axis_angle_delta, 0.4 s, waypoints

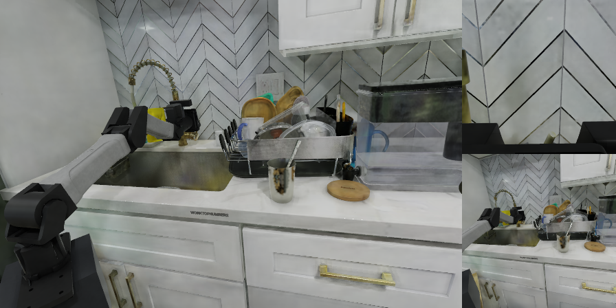R 586 499 346, 79 61 9, 61 -79 1, 27. Camera 99 -477 543, 54 78 -32, 80 -59 -8

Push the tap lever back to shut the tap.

position: -1.7 2.3 0.6; rotation: 0.17 -0.09 0.98 4.7; gripper: 2.7
